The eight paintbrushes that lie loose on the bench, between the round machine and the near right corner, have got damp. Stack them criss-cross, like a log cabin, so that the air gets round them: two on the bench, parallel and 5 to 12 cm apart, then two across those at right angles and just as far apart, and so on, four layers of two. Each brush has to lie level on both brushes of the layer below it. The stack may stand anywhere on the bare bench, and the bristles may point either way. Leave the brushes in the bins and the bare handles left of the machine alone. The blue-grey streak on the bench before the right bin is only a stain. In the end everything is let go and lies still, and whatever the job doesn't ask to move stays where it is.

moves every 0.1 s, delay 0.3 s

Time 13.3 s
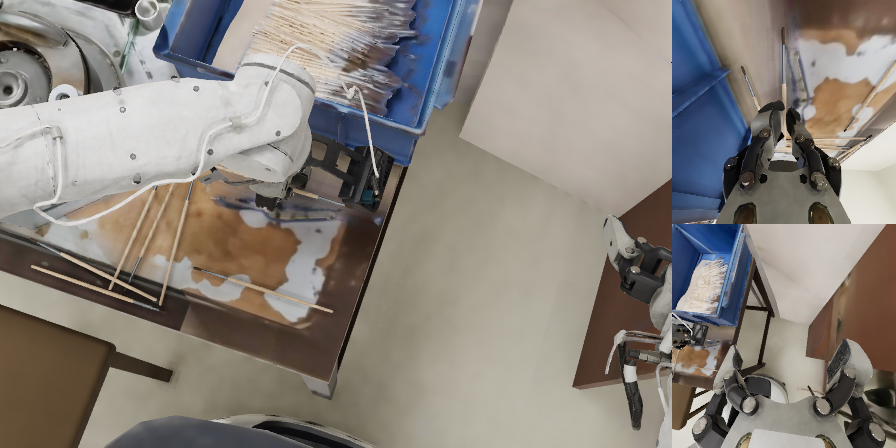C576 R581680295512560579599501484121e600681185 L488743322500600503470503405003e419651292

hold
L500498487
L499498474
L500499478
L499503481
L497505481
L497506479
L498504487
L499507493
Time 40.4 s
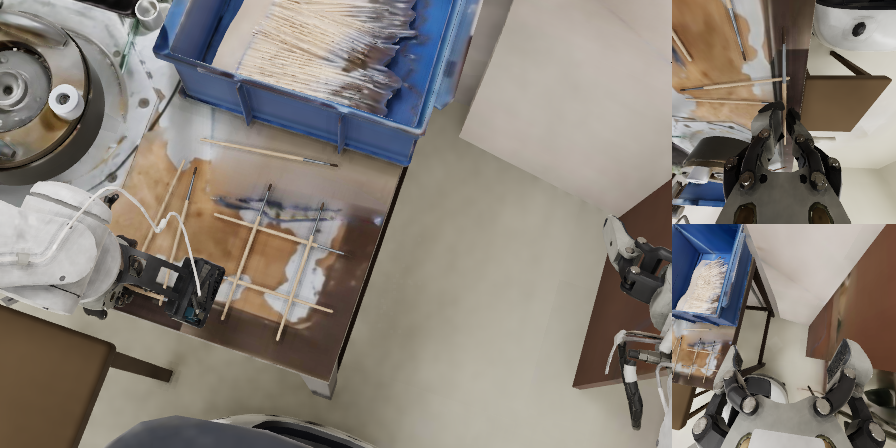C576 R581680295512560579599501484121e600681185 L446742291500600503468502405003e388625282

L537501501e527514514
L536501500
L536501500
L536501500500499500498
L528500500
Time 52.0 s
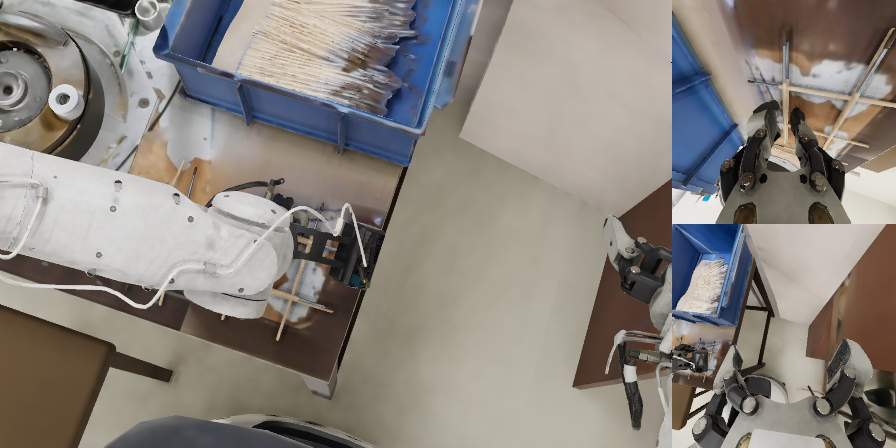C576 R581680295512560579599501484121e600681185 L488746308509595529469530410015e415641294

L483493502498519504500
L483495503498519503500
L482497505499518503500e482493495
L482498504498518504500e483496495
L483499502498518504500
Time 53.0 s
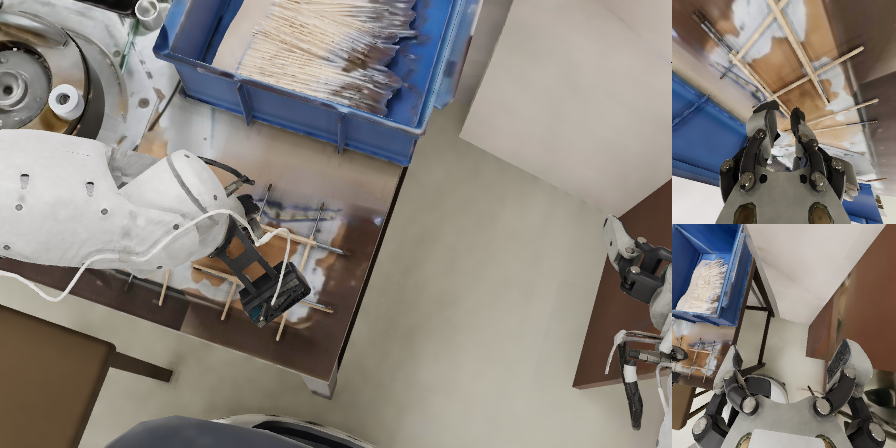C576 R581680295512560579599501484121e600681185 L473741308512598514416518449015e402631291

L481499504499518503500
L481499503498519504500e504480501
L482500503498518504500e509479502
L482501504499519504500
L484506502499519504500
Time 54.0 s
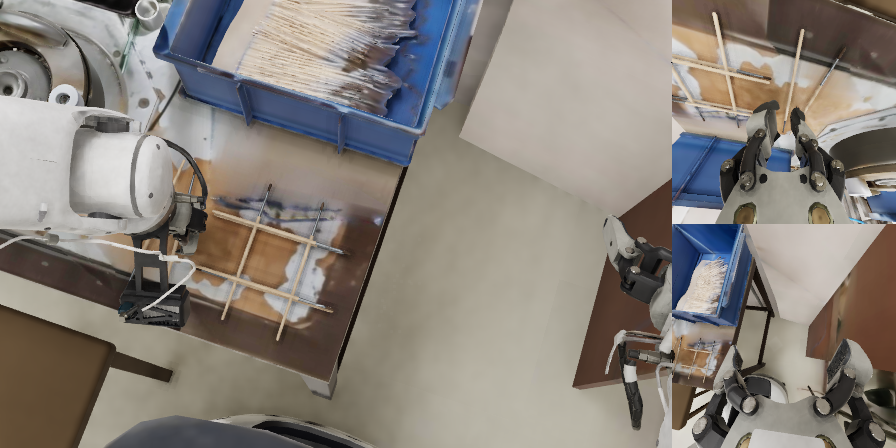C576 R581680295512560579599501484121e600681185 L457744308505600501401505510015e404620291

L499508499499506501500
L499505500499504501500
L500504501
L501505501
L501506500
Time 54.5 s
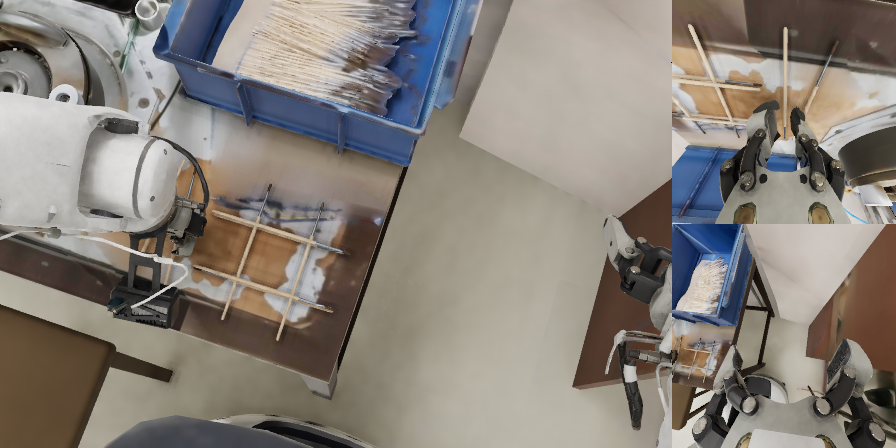C576 R581680295512560579599501484121e600681185 L456747308503600500402503521015e408621292

L501506500
L502503500
L502501500
L502500501
L502500501
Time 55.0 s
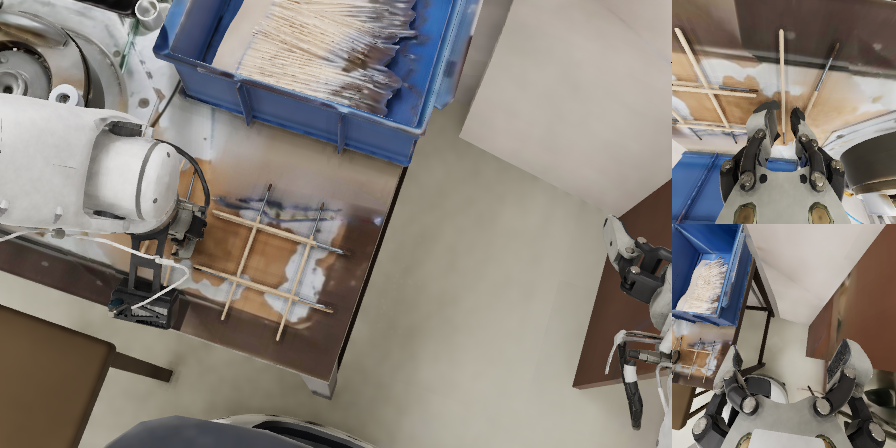C576 R581680295512560579599501484121e600681185 L456750308503600500402503521015e409622293

L502500501
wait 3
L501500500500500500484
L500500500500500500484
L500499500500500500493
hold
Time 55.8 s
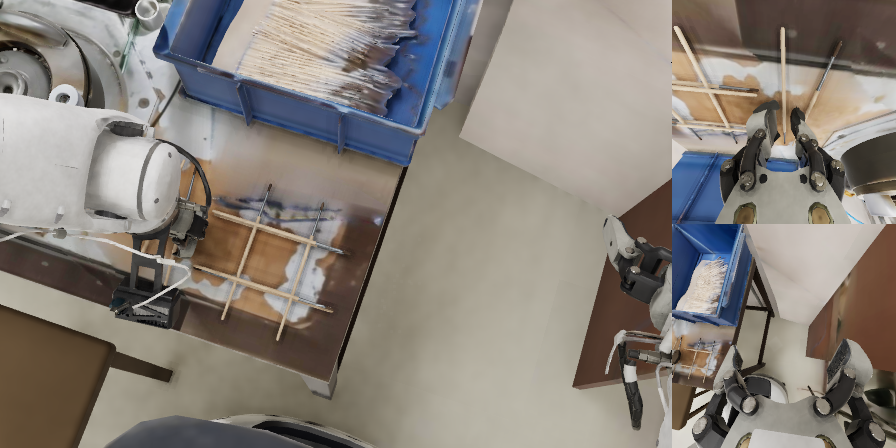C576 R581680295512560579599501484121e600681185 L456750308503600500402503521007e409622293

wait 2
L500495500
L500491500
L505484498
L510480497
L509486498
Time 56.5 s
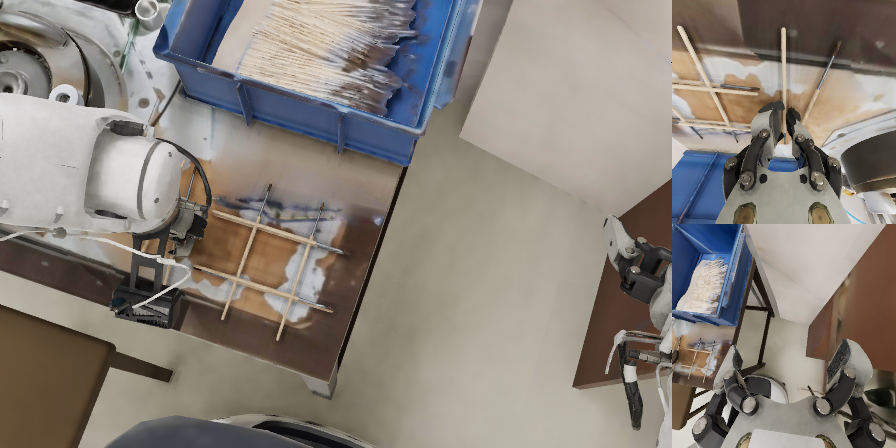C576 R581680295512560579599501484121e600681185 L457748308503600500402503521003e409621293

L504495500
hold
hold
L514495495500502500498
L528491491500504500498
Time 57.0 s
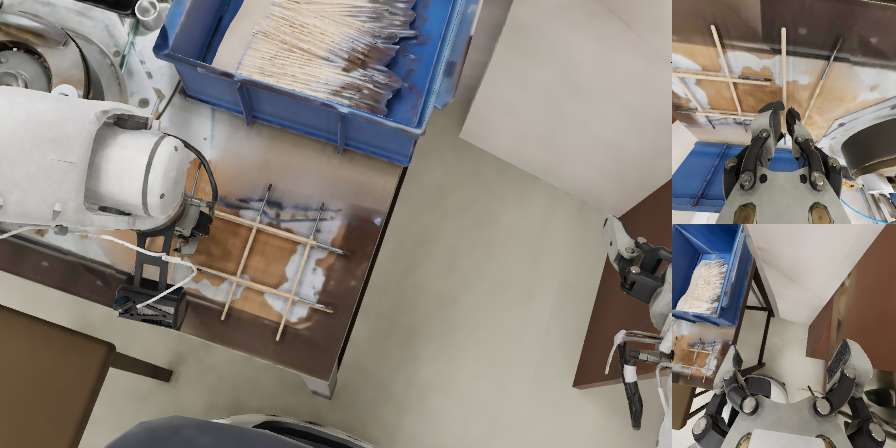C576 R581680295512560579599501484121e600681185 L459743308503600500402503521003e410618293

L524493493500504499498
L521498495500504499498
L521501494500503500498
L523501494500503500498
L514501496
L510504497500502500498
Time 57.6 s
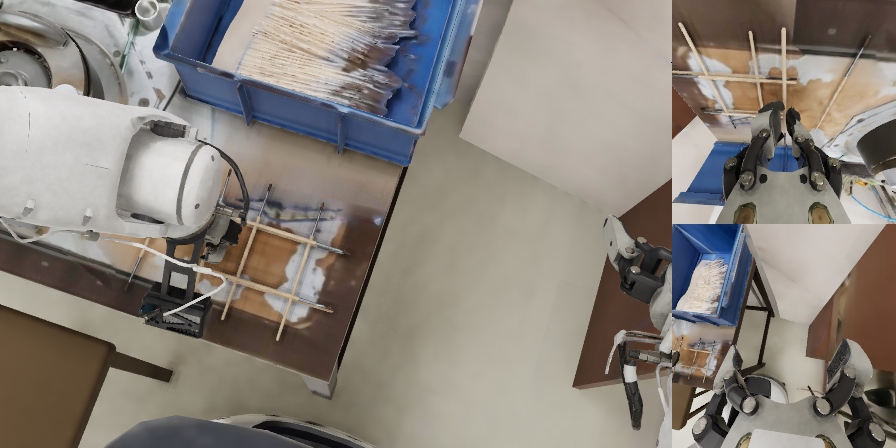C576 R581680295512560579599501484121e600681185 L470741304503600500404503526003e415618294

L508507498
L508508498500502500498
L507507498
L505505499
L503505500e508500501
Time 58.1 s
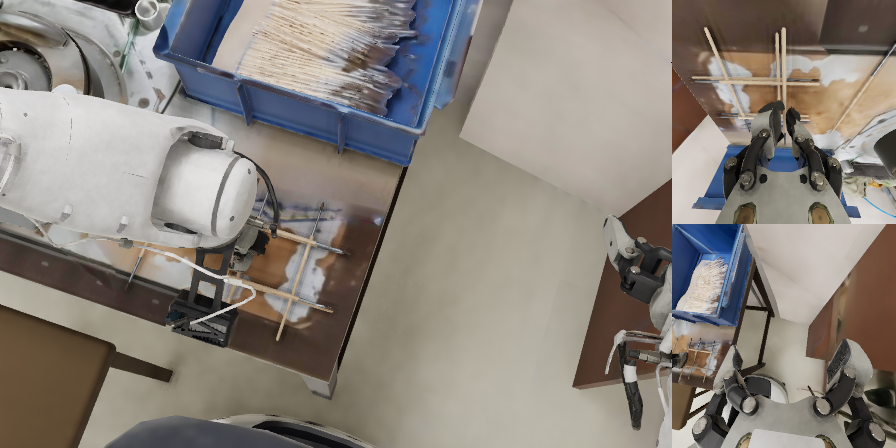C576 R581680295512560579599501484121e600681185 L476743303503600499404503529003e421620295

L501506500e508500501
L499506501
L499506501
L499505500
L499503500500501500514
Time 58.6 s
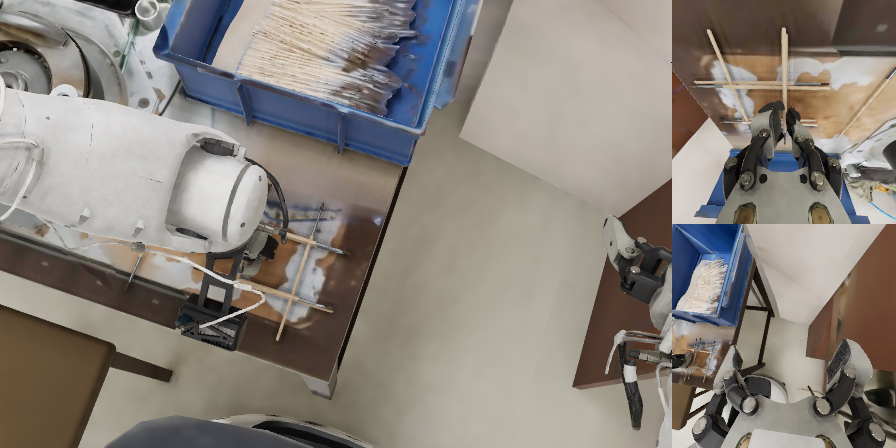C576 R581680295512560579599501484121e600681185 L477745302503600499405503530003e424621296

L499501500500501500514
L499501500500500500511
hold
hold
hold
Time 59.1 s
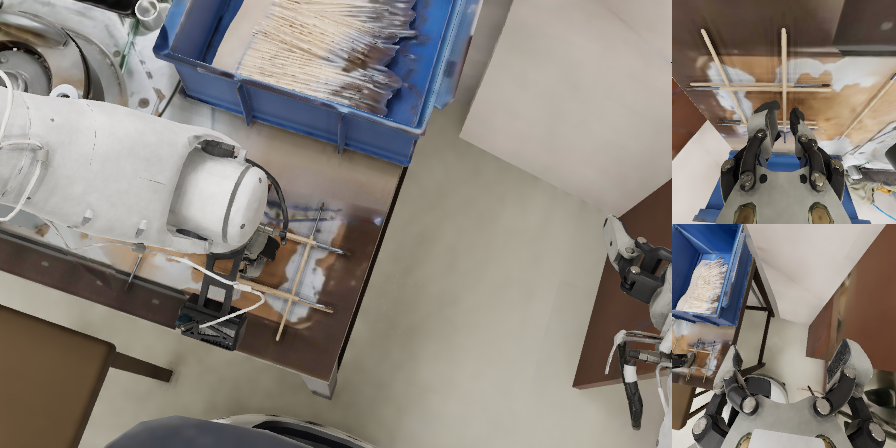C576 R581680295512560579599501484121e600681185 L477746302503600499405503531015e423621296

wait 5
L493487502
L486474505500501500500
L477479510
L470491513501502500500
L465498512
L465498512500501501500
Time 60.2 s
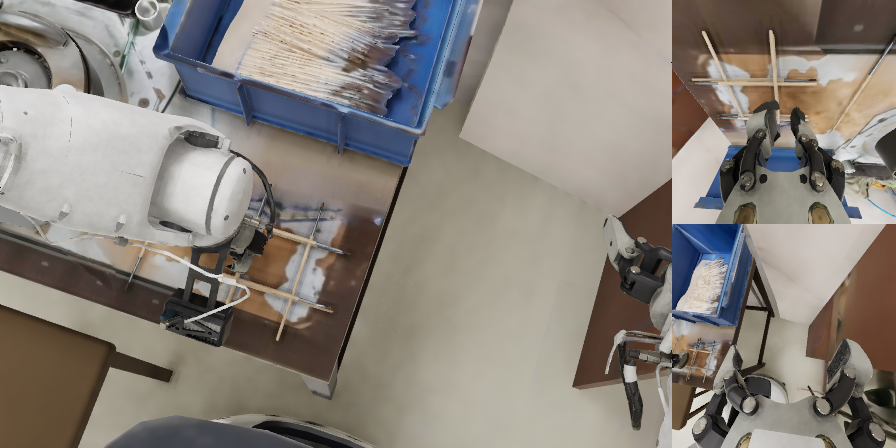C576 R581680295512560579599501484121e600681185 L472740304504600500405504532015e419617294

L465499511500502500500
L473499509
L478505507
L483509507500501500500
L483511506
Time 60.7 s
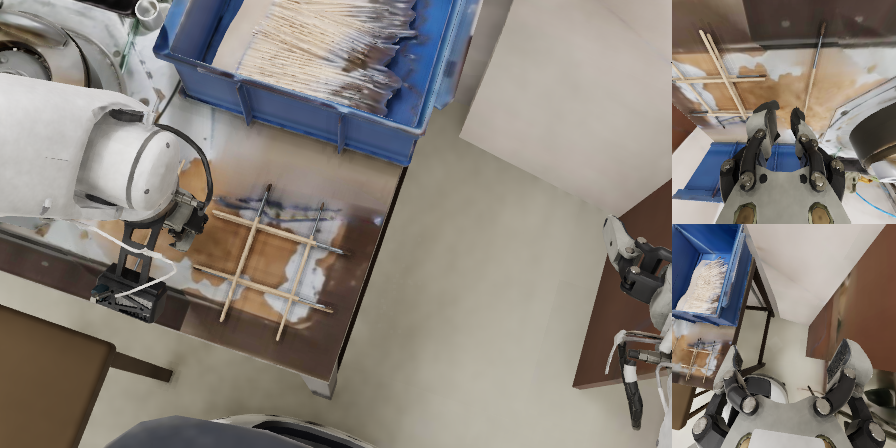C576 R581680295512560579599501484121e600681185 L455740310503600500406503534015e410613292

L490506502
L496507500
L499509500
L500510500
L500508501500501500500
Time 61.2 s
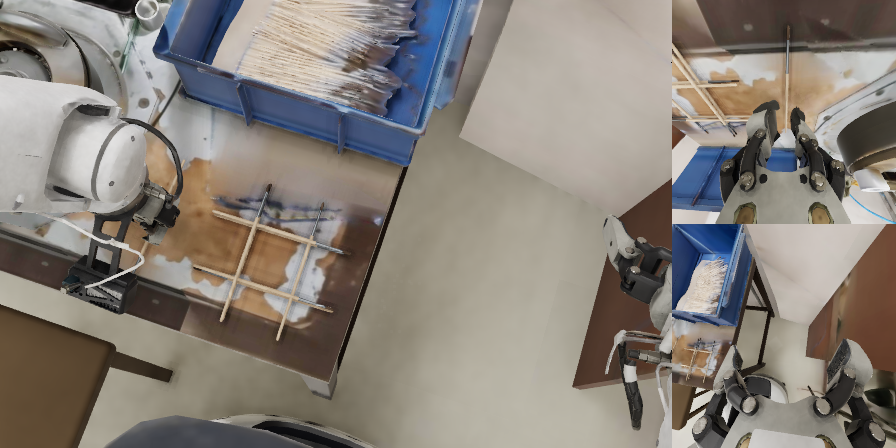C576 R581680295512560579599501484121e600681185 L450744312504600500406504535015e407614291

L501506501
L501506501
L502506500
L502505500
L502504500
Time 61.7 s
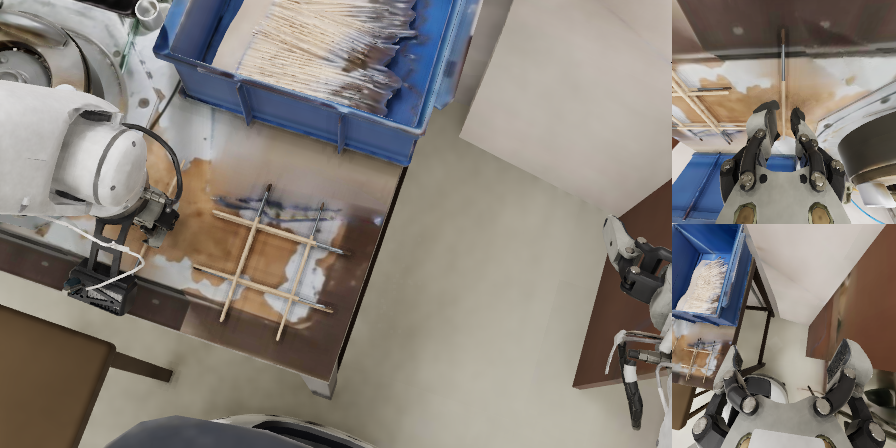C576 R581680295512560579599501484121e600681185 L449748312503600499406503535015e408617292

L502502501
L502500501
L502500500
L502500500
L502500500
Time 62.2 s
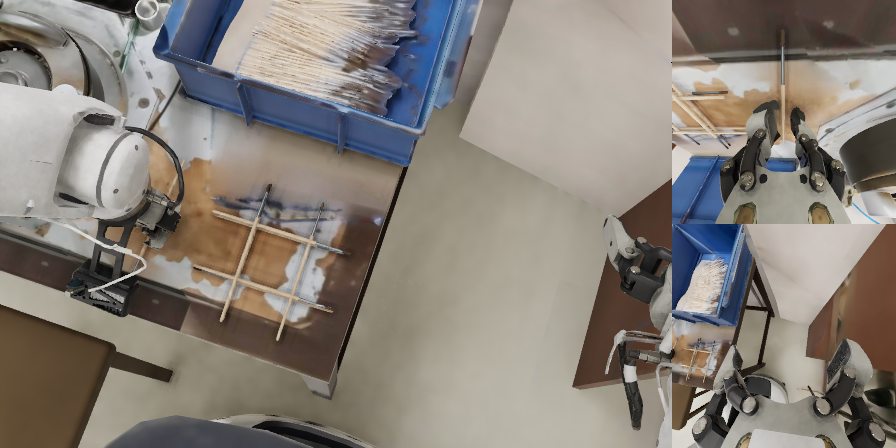C576 R581680295512560579599501484121e600681185 L449750312503600499406503535015e409618293

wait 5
L500500500500501500484
L500500500500501500484
L500500500500500501493
hold
hold
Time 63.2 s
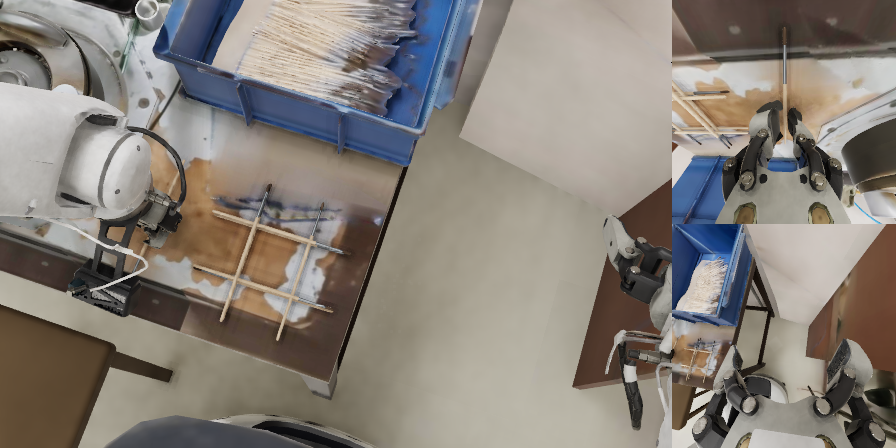C576 R581680295512560579599501484121e600681185 L450750312504600499407504536003e409618293

hold
L500495500
L499490500
L505483499
L510479497
L508486498
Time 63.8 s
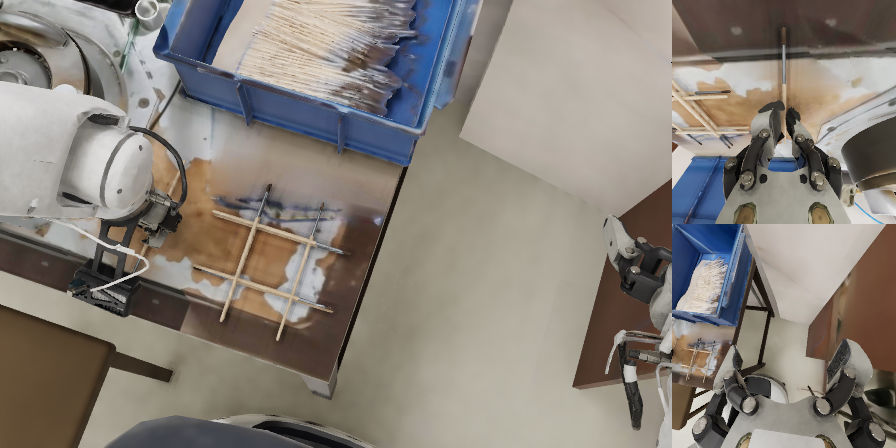C576 R581680295512560579599501484121e600681185 L450748312503600499407503536003e409617292

L504495500
hold
hold
L512493495
L524487491500499500498
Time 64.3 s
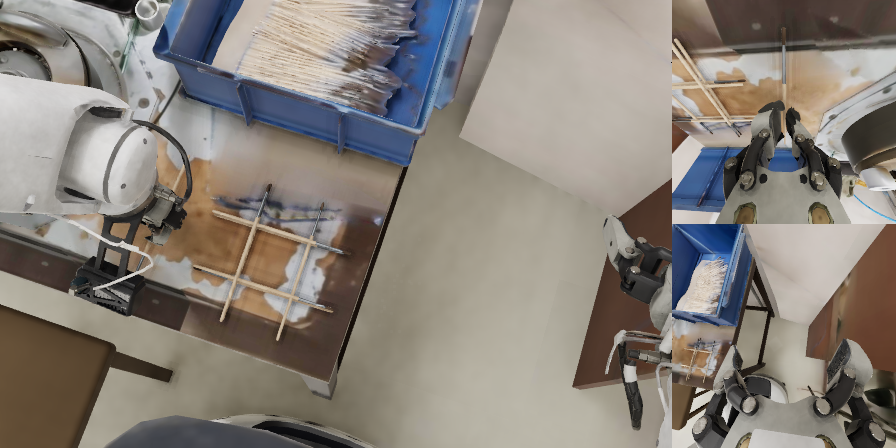C576 R581680295512560579599501484121e600681185 L452743311503600499407503536003e410614292

L535489489
L537496489501499499498
L535500488
L534500487
L535500488500499500498
L533500489
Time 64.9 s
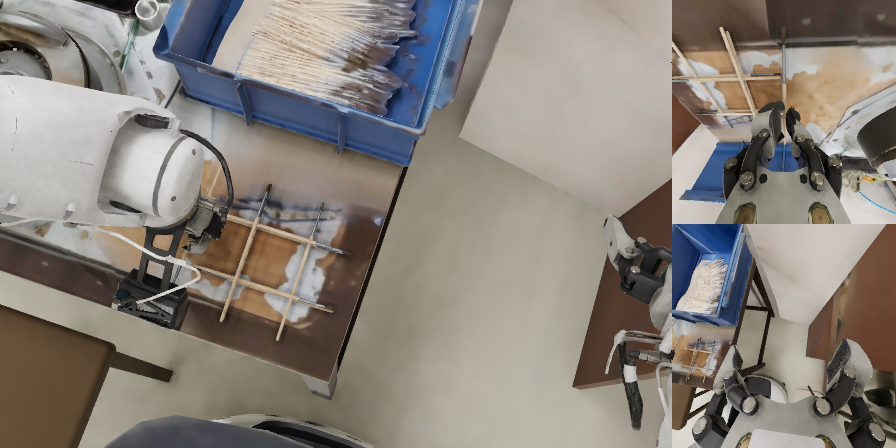C576 R581680295512560579599501484121e600681185 L467740306503600500406503534003e416614293

L533501489
L534501489500499500498
L527500491
L522502493
L519504494
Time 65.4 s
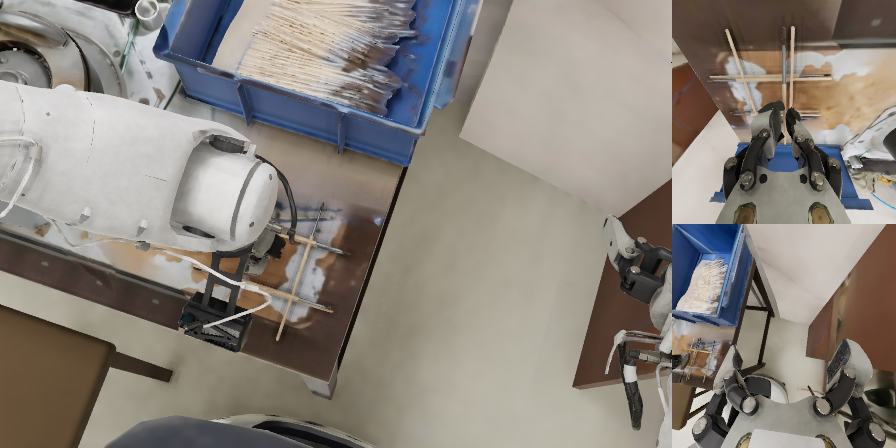C576 R581680295512560579599501484121e600681185 L483740301503600500405502532003e426618295

L518504494500499499498
L511502497
L506505498e514497499
L504508499e516497498
L502508501
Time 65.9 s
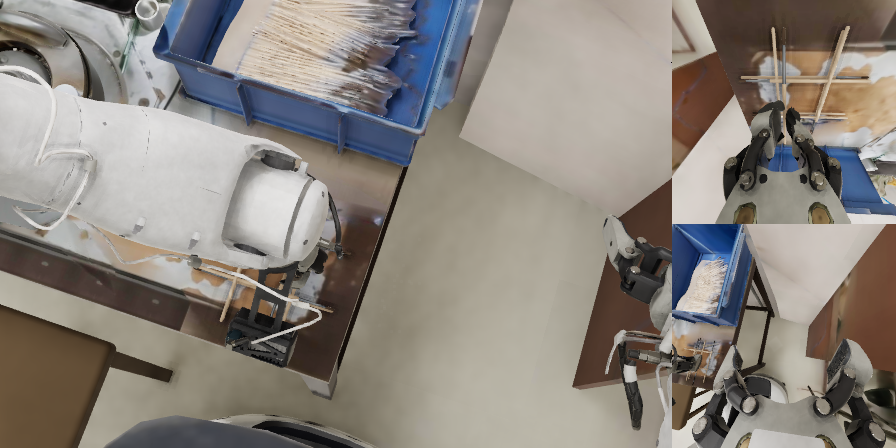C576 R581680295512560579599501484121e600681185 L492741298504600500405504531003e433621296

L501507501
L501506499
L501506500
L500506501e509500499
L499507500e509499499
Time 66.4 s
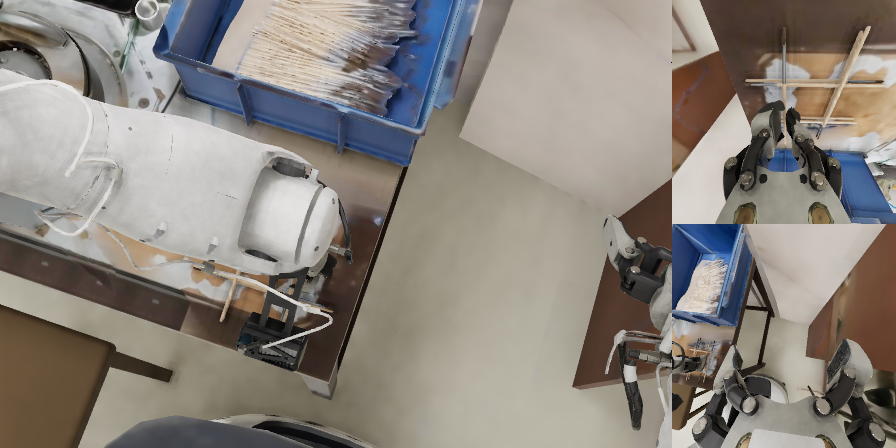C576 R581680295512560579599501484121e600681185 L494744297504600500405504531003e438622296

L499505502
L499502502501500501514
L499501501500500501514
L499501500500500500511
hold
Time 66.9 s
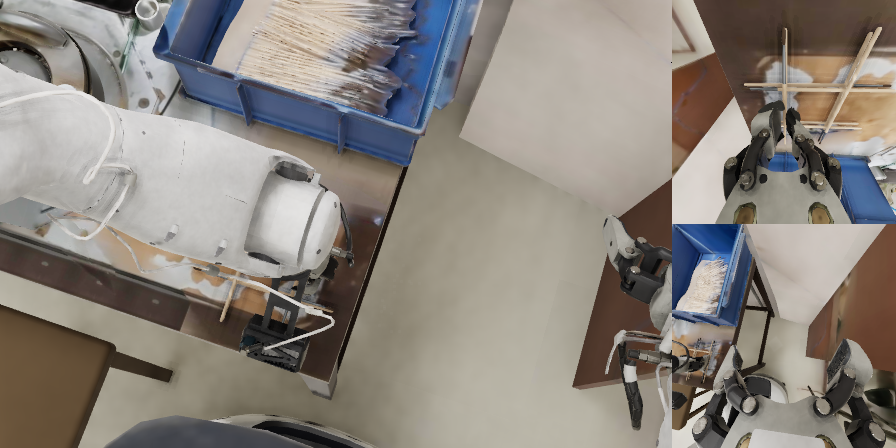C576 R581680295512560579599501484121e600681185 L494746297504600500405504531004e440622295

hold
hold
hold
hold
hold
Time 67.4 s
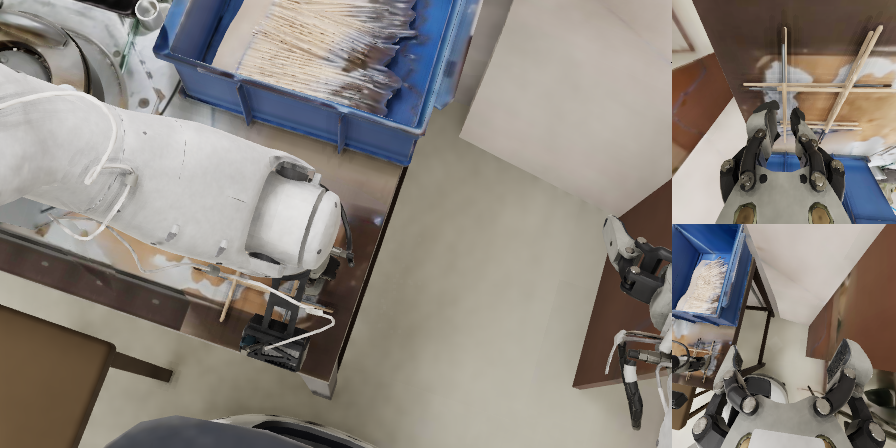C576 R581680295512560579599501484121e600681185 L494746297504600500405503531015e440621295

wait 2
L500494500
L500488500
L500475501500499500515
L500465501500500500515
L499457503500500500534
L496454503501500499527
L495460504501500499516
L494467503e492469490
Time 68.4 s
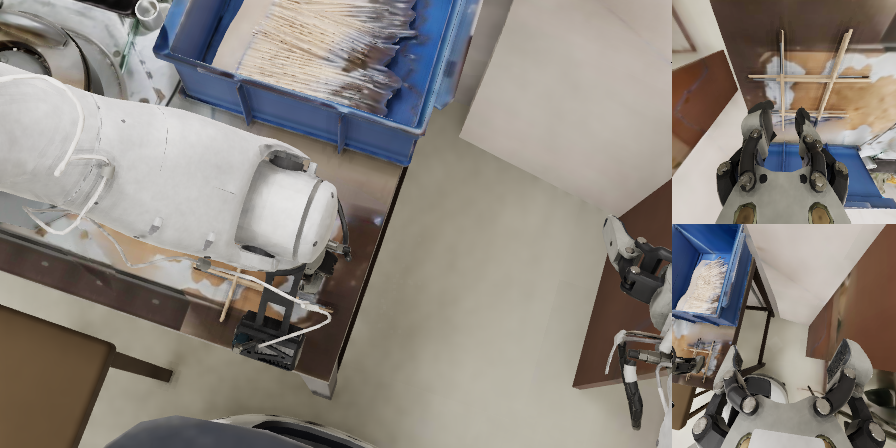C576 R581680295512560579599501484121e600681185 L492734297502600499405503530038e436613294

L497481502e499480492
L499493503
hold
hold
hold
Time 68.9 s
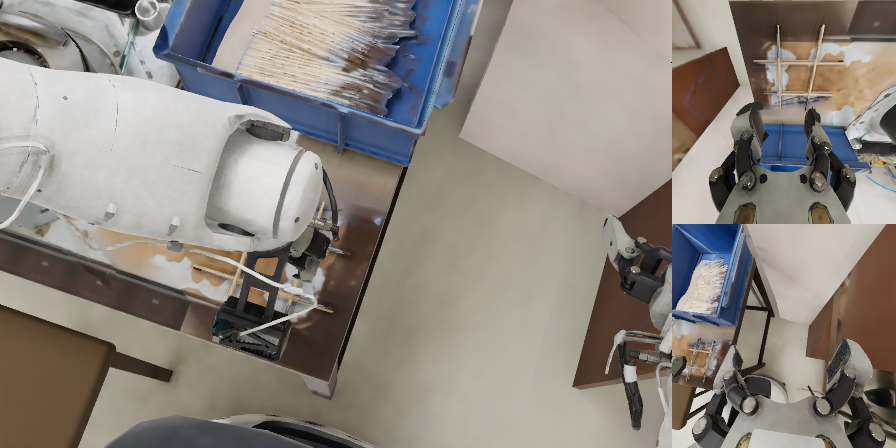C576 R581680295512560579599501484121e600681185 L490722298503600500405503530054e432602291

hold
hold
hold
hold
hold
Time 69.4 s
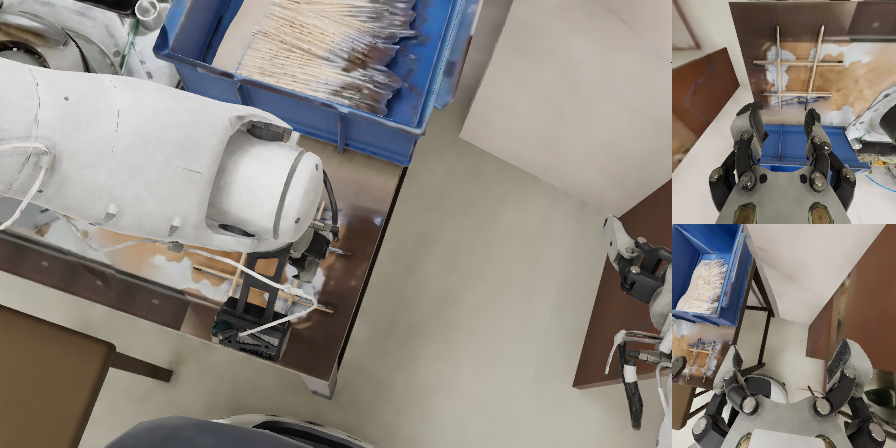C576 R581680295512560579599501484121e600681185 L490722298503600500405503530054e432602291

hold
hold
hold
hold
hold
